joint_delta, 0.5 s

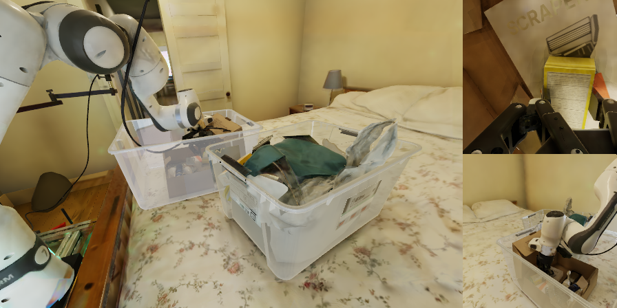R joints 21 43 23 -103 -33 149 -8, 505 474 -6, 15 10 -98, -95 28 -12, 42. Camera 394 -385 431, 24 86 -45, 95 -31 -8

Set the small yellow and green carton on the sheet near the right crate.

R499495503498501494501459
